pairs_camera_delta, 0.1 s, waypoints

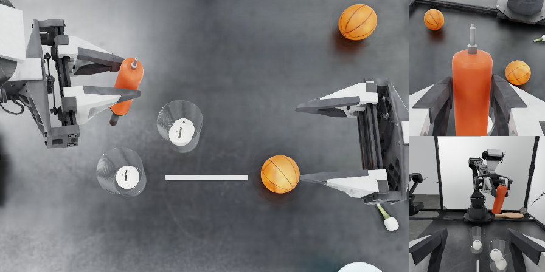R 127 7 559, -100 1 -1, -1 -96 27, 79. L -97 -72 572, 93 -10 36, 22 93 -30, 33. Camera 793, -1 -28 -96

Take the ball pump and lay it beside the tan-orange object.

R: position x=+3 y=+3 z=+9 rotation rx=-0.3 ry=+1.7 rz=-0.2 grip=+1 | L: position x=-33 y=-24 z=+23 rotation rx=-2.9 ry=-11.6 rz=-2.7 grip=-33
